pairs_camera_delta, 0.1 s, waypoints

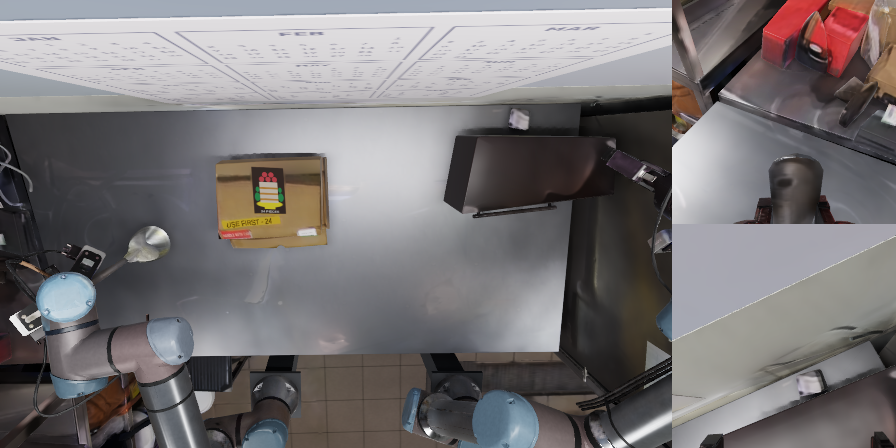R 502 -107 720, -7 -51 86, 91 32 26, 87. L -578 153 900, -53 13 84, -50 -84 -18, 28. Camera 1200, 0 20 -98

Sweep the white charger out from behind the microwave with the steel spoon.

R: position x=+0 y=+0 z=+0 rotation rx=-0.2 ry=+0.2 rz=+0.3 | L: position x=+33 y=-39 z=-111 rotation rx=-1.8 ry=-11.4 rz=+23.9 grip=-27
